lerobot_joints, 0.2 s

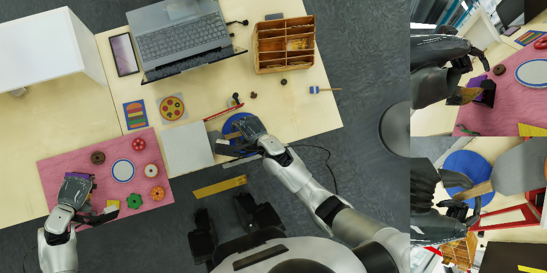R joints -19 4 22 -78 61 21 23, 386 -82 52, 2 35 -94, 100 0 2, 18, tips 28 112 124, 18 137 133, 2 107 74, -20 110 78, -39 109 74. L joints -28 53 -33 -72 -56 -4 -31, 380 449 94, 8 14 -99, -90 44 -1, 45, tips 55 -106 118, 61 -158 129, 28 -105 68, 7 -114 72, -12 -119 68. Camera 348 44 1263, 6 -2 -100, -34 -94 0
{"right_j1.pos": -19.1, "right_j2.pos": 3.8, "right_j3.pos": 22.4, "right_j4.pos": -77.8, "right_j5.pos": 60.9, "right_j6.pos": 20.7, "right_j7.pos": 23.3, "right_grip.pos": 20, "right_thumb_x.pos": 28.3, "right_thumb_y.pos": 112.4, "right_thumb_z.pos": 123.8, "right_index_x.pos": 18.0, "right_index_y.pos": 137.4, "right_index_z.pos": 133.4, "right_middle_x.pos": 2.0, "right_middle_y.pos": 107.1, "right_middle_z.pos": 74.2, "right_ring_x.pos": -19.5, "right_ring_y.pos": 110.1, "right_ring_z.pos": 77.7, "right_little_x.pos": -39.5, "right_little_y.pos": 108.7, "right_little_z.pos": 74.3, "left_j1.pos": -28.0, "left_j2.pos": 53.2, "left_j3.pos": -33.5, "left_j4.pos": -71.5, "left_j5.pos": -56.0, "left_j6.pos": -3.5, "left_j7.pos": -30.6, "left_grip.pos": 47, "left_thumb_x.pos": 55.2, "left_thumb_y.pos": -106.0, "left_thumb_z.pos": 118.4, "left_index_x.pos": 61.1, "left_index_y.pos": -157.6, "left_index_z.pos": 129.4, "left_middle_x.pos": 28.4, "left_middle_y.pos": -105.1, "left_middle_z.pos": 67.5, "left_ring_x.pos": 7.3, "left_ring_y.pos": -114.2, "left_ring_z.pos": 72.0, "left_little_x.pos": -12.4, "left_little_y.pos": -119.3, "left_little_z.pos": 68.1}

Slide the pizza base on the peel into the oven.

{"right_j1.pos": -17.4, "right_j2.pos": -0.4, "right_j3.pos": 20.2, "right_j4.pos": -81.5, "right_j5.pos": 59.0, "right_j6.pos": 22.8, "right_j7.pos": 21.4, "right_grip.pos": 0, "right_thumb_x.pos": 28.1, "right_thumb_y.pos": 111.8, "right_thumb_z.pos": 124.2, "right_index_x.pos": 18.0, "right_index_y.pos": 137.5, "right_index_z.pos": 133.5, "right_middle_x.pos": 2.0, "right_middle_y.pos": 107.1, "right_middle_z.pos": 74.2, "right_ring_x.pos": -19.5, "right_ring_y.pos": 110.1, "right_ring_z.pos": 77.7, "right_little_x.pos": -39.5, "right_little_y.pos": 108.7, "right_little_z.pos": 74.3, "left_j1.pos": -28.8, "left_j2.pos": 54.0, "left_j3.pos": -34.6, "left_j4.pos": -71.2, "left_j5.pos": -55.5, "left_j6.pos": -3.1, "left_j7.pos": -30.2, "left_grip.pos": 44, "left_thumb_x.pos": 55.2, "left_thumb_y.pos": -106.0, "left_thumb_z.pos": 118.5, "left_index_x.pos": 61.1, "left_index_y.pos": -157.6, "left_index_z.pos": 129.4, "left_middle_x.pos": 28.4, "left_middle_y.pos": -105.1, "left_middle_z.pos": 67.5, "left_ring_x.pos": 7.3, "left_ring_y.pos": -114.2, "left_ring_z.pos": 72.0, "left_little_x.pos": -12.4, "left_little_y.pos": -119.4, "left_little_z.pos": 68.1}
